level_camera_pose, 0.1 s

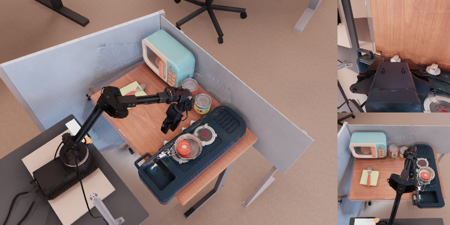R 1 988 539, -41 85 -34, 65 53 54, 37. Camera 1068, 0 85 52, 100 0 0
R500747385459585466565553554037

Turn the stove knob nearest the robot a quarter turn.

R498751384455580460562560551037
